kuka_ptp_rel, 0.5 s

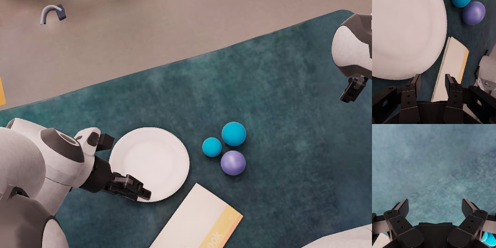R joints -8 -19 -27 -151 -12 133 70, 339 -479 203, 0 0 -100, -64 77 0, 84. L joints -5 11 -7 -147 -51 126 20, 317 55 69, -39 -58 -72, -42 -59 70, 40. Camera 41 44 988, 40 -16 -90, -37 -93 0

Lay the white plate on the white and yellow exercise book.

L: PTP_REL {A1 5.05, A2 1.66, A3 3.47, A4 0.37, A5 -8.94, A6 0.04, A7 0.62}
L: GRIP(33.6)
